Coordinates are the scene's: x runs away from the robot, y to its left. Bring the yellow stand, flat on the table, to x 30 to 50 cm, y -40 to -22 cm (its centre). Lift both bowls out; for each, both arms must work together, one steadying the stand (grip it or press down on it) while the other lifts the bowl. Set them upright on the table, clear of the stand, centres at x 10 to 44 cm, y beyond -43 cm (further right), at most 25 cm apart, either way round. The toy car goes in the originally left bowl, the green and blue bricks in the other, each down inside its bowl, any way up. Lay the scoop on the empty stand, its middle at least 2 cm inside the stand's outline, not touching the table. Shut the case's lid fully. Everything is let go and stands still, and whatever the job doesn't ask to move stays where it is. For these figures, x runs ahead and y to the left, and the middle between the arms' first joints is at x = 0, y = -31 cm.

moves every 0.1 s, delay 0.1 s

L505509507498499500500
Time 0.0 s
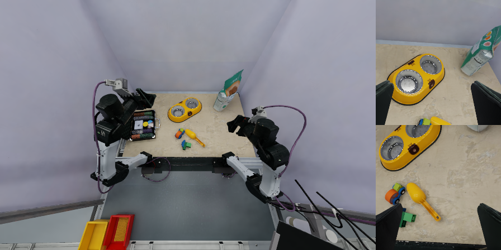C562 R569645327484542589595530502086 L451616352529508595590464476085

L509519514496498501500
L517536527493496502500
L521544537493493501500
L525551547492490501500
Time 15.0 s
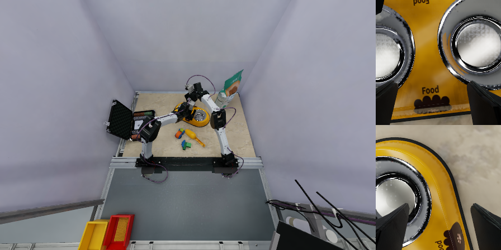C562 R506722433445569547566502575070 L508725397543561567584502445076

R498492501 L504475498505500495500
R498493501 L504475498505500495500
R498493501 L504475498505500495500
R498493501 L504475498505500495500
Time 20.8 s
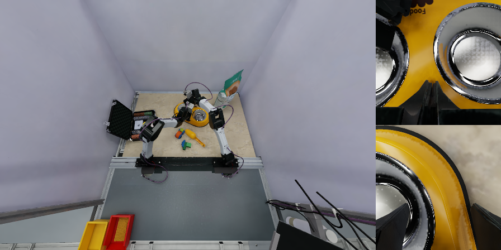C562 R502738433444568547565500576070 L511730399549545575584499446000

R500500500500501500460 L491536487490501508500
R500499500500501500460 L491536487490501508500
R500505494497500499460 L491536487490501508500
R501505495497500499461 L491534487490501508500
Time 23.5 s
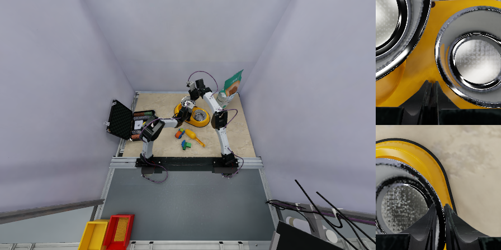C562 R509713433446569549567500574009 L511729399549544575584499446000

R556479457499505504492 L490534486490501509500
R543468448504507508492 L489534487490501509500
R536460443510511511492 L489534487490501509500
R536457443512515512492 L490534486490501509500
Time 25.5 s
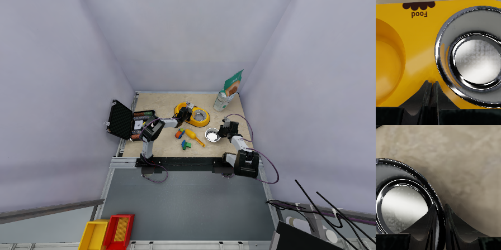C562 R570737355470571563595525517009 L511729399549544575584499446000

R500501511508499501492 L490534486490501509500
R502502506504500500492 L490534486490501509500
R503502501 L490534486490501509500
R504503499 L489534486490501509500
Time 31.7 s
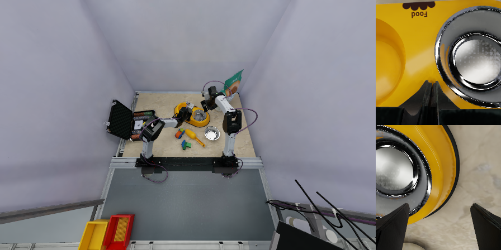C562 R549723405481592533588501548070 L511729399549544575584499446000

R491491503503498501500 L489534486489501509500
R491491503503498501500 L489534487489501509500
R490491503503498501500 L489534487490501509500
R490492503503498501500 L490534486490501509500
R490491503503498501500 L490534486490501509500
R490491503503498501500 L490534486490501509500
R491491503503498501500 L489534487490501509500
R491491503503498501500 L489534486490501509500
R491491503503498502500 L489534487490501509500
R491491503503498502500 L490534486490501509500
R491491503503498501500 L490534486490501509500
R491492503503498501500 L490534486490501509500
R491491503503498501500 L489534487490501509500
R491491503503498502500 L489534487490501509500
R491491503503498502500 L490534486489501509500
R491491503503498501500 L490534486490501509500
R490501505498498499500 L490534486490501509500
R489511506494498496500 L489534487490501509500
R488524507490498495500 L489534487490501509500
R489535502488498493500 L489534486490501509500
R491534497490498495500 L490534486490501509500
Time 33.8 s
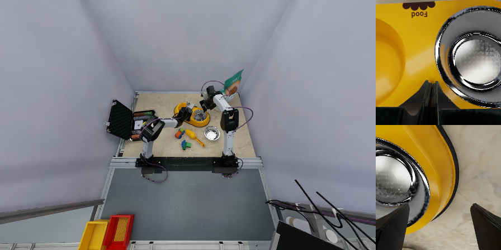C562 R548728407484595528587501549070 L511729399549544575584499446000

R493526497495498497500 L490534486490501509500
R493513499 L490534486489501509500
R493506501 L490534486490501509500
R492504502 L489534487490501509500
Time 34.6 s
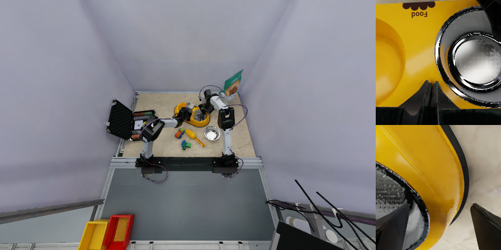C562 R548739406488597519587501549070 L511729399549544575584499446000

R492498502 L490534486490501509500
R492498501 L489534487490501509500
R492498501 L490534486489501509500
R492497501 L489534486489501509500
R492497501 L490534486490501509500
R492497501 L489534486490501509500
R492497501 L490534486490501509500
R492497501 L489534487490501509500
R492498501 L489534486490501509500
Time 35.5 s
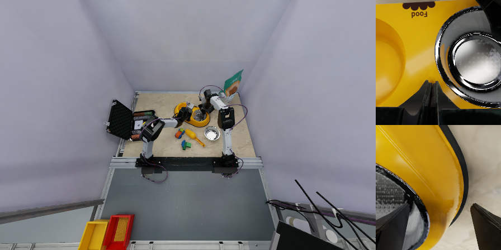C562 R547739406488597520587501549070 L511729399549544575584499446000

R494497501 L489534486489501509500
R497496501 L490534486490501509500
R499496501 L490534486490501509500
R499496501 L490534486490501509500
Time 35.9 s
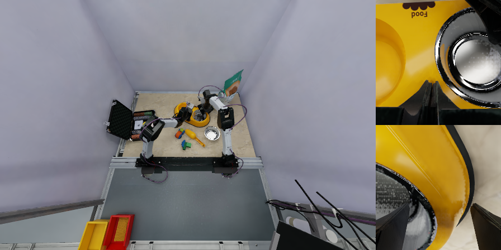C562 R546740406487597520586501550070 L511729399549544575584499446000

R499496501 L489534487490501509500
R499495502 L489534487490501509500
R499495502 L489534486490501509500
R500495501 L490534486490501509500
R499495501 L490534486489501509500
R499495501 L489534486490501509500
R499495501 L489534487490501509500
R500495501501500500460 L490534486490501509500
R500495501501500500460 L490534486490501509500
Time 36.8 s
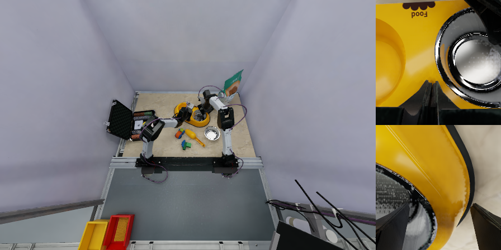C562 R546740406487597520586501550065 L511729399549544575584499446000

R500495501501500500460 L490534486490501509500
R496498499499500502460 L489534487489501509500
R496499498499500502461 L489534487489501509500
R496499498499500502462 L490534486490501509500
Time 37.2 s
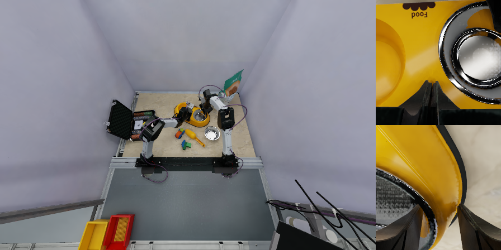C562 R547739407490597522587498550040 L511729399549544576584499446000

R496499498499499502462 L490534486490501509500
R496499498 L490534486490501509500
R496499498 L489534487490501509500
R496499498 L490534486489501509500
R496499498 L490534486490501509500
R496499498 L490534486490501509500
R496499498 L489534486489501509500
R496499499 L489534487490501509500
R496499498 L489534487489501509500
R495493498 L490534486490501509500
R494486497 L490534486490501509500
R493479497 L490534486490501509500
R492473496499500502463 L489534486490501509500
R491458491499500502466 L489534487489501509500
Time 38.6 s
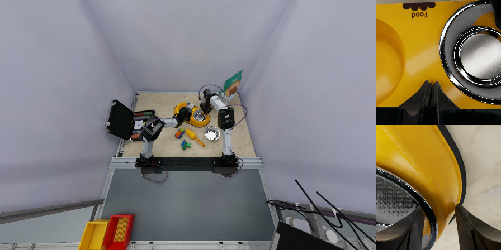C562 R547738407490597522587498550035 L511729399549544576584499446000

R491442487500500502469 L489534486489501509500
R492428482500500502474 L490534486490501509500
R493418477500500502481 L490534486490501509500
R501418473501502501493 L490534486489501509500
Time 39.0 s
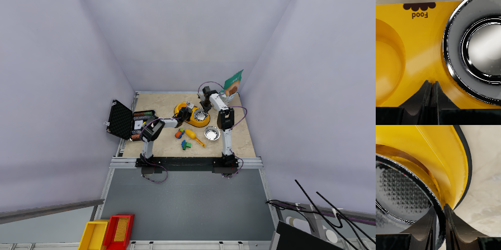C562 R544730405488597520586501551008 L511729400549544576584499446000

R512427471501505501493 L489534486489501509500
R527452463499509502493 L490534486489501509500
R537470461498513504493 L490534486490501509500
R554487453498519507493 L490534486490501509500
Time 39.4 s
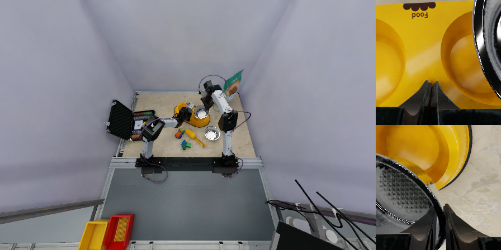C562 R545710397487597520586501551008 L511729400549544576584499446000

R567494453500524510493 L489534486490501509500
R574498456503527511493 L489534486489501509500
R575498460505527512493 L489534486489501509500
R573500475506526512493 L490534486489501509500
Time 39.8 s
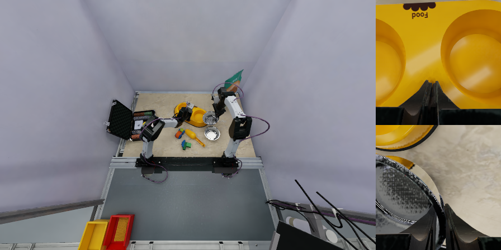C562 R567710378486598516595509530008 L511729400549544576584499446000

R573503486504524512493 L490534486490501509500
R568508502504520511493 L490534486490501509500
R563514509503515510493 L489534486489501509500
R548531517501510509493 L489534486489501509500
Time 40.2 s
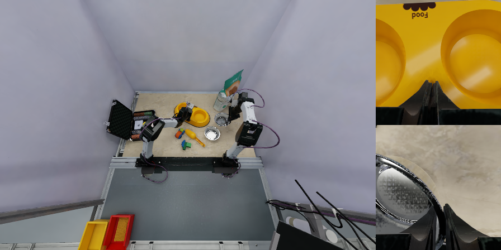C562 R591711372483596524598518502008 L511729400549544576584499446000

R537544524501506507493 L489534486489501509500
R522549526503502505493 L490534486489501509500
R513550524506500502493 L490534486489501509500
R507544516506499501493 L490534486490501509500
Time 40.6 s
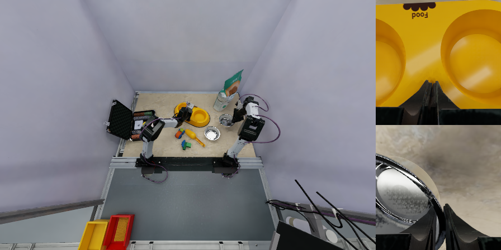C562 R601724376479595522597524493008 L511729400549544576584499446000

R505539510505500501493 L490534486490501509500
R505529510505500501493 L490534486490501509500
R505522509504500501493 L489534486489501509500
R505514507503500501493 L489534486489501509500
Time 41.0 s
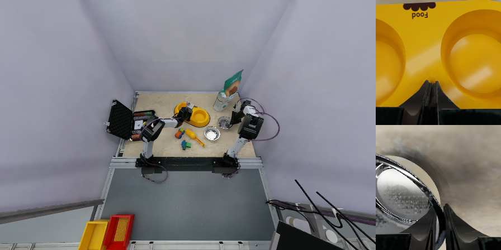C562 R602735378478595523597524494008 L511729400549544576584499446000

R504509505 L489534486489501509500
R503506502 L490534486490501509500
R502505501 L490534485490501509500
R501505500 L490534486489501509500
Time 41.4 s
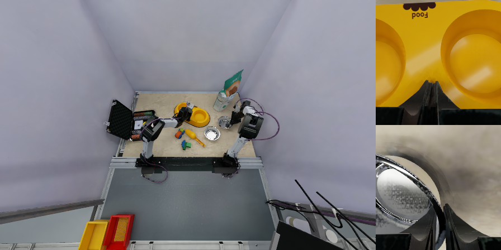C562 R602737379479594525597523494008 L511729400549544576584499446000

R501505499 L489534486489501509500
R501505499 L489534486489501509500
R501505499 L490534486489501509500
R501505499 L490534486490501509500
R501505499 L490534486490501509500
R501505499 L490534486490501509500
R501505499 L489534486489501509500
R502503499 L489534486489501509500
R502501499 L489534486490501509500
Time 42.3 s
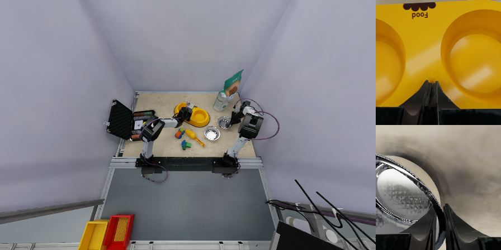C562 R602738380478594525597524495008 L511729400549544576584499446000

L490534486490501509500
L490534486489501509500
L489534486489501509500
R501500500501500500540 L488521484489501509500
R501500500501500500540 L487508482490501509500
R501500500500500500540 L486486479490501509500
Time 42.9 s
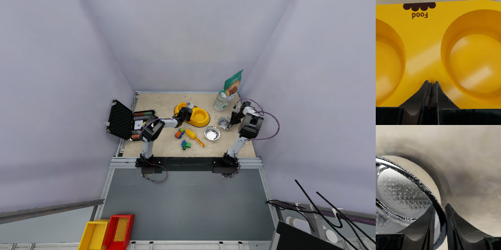C562 R603738379477594526597525494028 L511729399549544576584499446000

R501499500500500500518 L483465477490501508500
R501486500500500500514 L478450478491499507500
R501473500500500500507 L476435483494498504500
R499453500 L467428490498494502500
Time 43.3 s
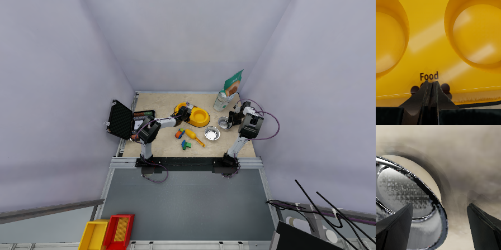C562 R602738379477594525597526494062 L505729392543560568584501446000

R498435502501501499500 L456427494499491501500
R484430498502503497500 L436434494497487502500
R468433491502505497500 L421441494495483505500
R448451483501508496500 L413444491493482506500
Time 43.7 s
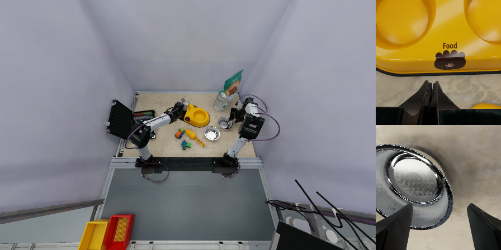C562 R603728381477594526597525494062 L495718388536566566587502450000

R435468481500510495500 L411444488493481507500
R425486477498514495500 L411445485493482508500
R423495479499518493500 L411447483493482509500
R423496484501521492500 L411449481492483510500
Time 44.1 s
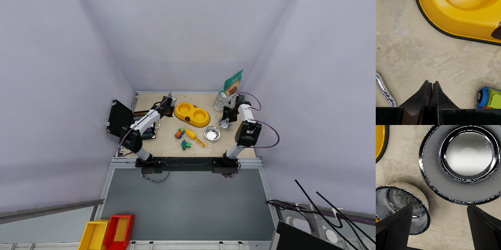C562 R583717375478594527597524494062 L468708385517577562595504468000

R423494488504523491500 L410451480492484510500
R425492491506524491500 L409452478491485511500
R426493492507526491500 L409452476491486512500
R426494492507527491500 L410452475491486512500
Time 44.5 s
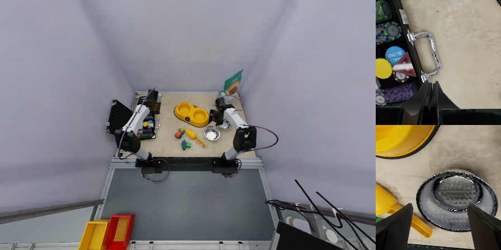C562 R552717366486596526597518485062 L437697380496586551599511490000

R427494492507527491500 L411456476490487513500
R426494495507527491500 L411464477489488513500
R426493496507527491500 L411469477488489513500
R428493494508527491500 L411472477490492512500
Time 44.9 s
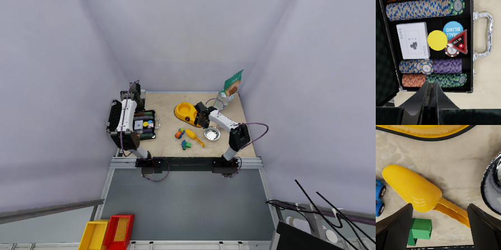C562 R528718360495596528596513475062 L413687376481589541598519504000

R430492491508527490500 L411471478492494512500
R438492492508525490500 L417474481496498511500
R447492492507523490500 L425477484498501510500
R463493493507520490500 L439480489500504509500
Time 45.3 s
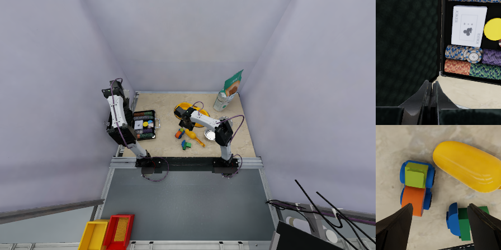C562 R497719355504595530591509459062 L382683369469591526595528515000

R474492494506518490500 L449481494501506508500
R487491496506514491500 L463482499503506507500
R495490498506511491500 L472482501504506506500
R505491499506508492500 L484482502505505505500
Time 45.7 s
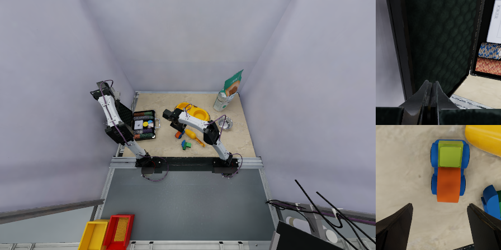C562 R483719353510595530586507449062 L368683366465591522593533514000

R510490501506506493500 L490481505506505505500
R511491502506504493500 L495481506507504504500
R510491503507503494500 L496481506507503504500
R508491504507502495500 L496481506508502504500
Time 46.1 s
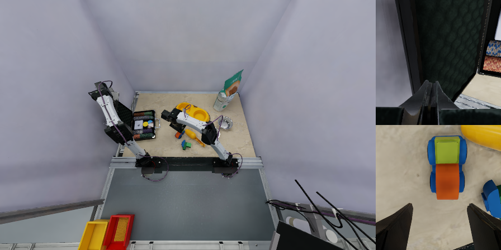C562 R483719352514595528583504445062 L365683365464591521593534511000

R507492504507502495500 L496481506508502504500
R507492504507502495500 L496481506508502504500
R507492504507502495500 L496481506508502503500
R507492504507502495500 L496481506508502504500
R507492504507502495500 L496481506508502504500
R507492504507501495500 L496481506508502504500
R506492503506501496500 L496481506508502504500
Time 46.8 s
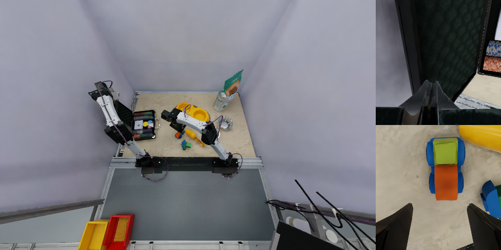C562 R483719352516594529583504444062 L365683365464591521593534510000

R505493504506501496500 L496481506508502504500
R505493504505501497500 L495481506508502504500
R505493504505501497500 L496481506508502504500
R505493504505501497500 L496482505507502504500
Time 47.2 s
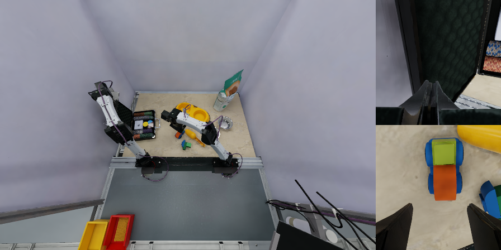C562 R483719352516594529583503444062 L365683365464591521593534510000

R505493504505501497500 L496483505507501503500
R505493504505501497500 L496483504507501503500
R505493504505501497500 L496483504507501503500
R504493504505501497500 L496485504506501503500
